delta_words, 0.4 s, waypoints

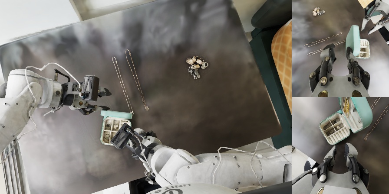R -35 865 6, -49 80 36, 59 0 81, 26. L -126 827 122, 84 54 -4, -5 0 -100, 32. Camera 931, 0 99 16, 100 0 0

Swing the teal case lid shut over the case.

R right 84 up 17 away 1 tipnear 1 tipright 2 open 1 L right 4 down 1 near 47 tipaway 1 cw 4 tipleft 5 close 1
